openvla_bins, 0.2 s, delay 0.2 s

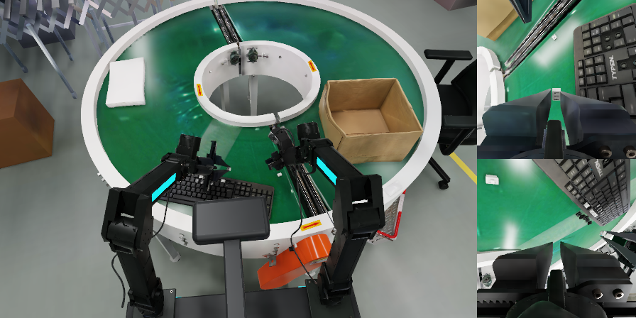R 105 8 999, -63 14 76, -70 32 -64, 10. L -41 33 1000, 67 10 74, -17 98 2, 9. Camera 961, -3 -57 -82

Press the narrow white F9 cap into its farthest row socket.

141 136 152 97 177 113 27 129 136 144 98 89 145 0
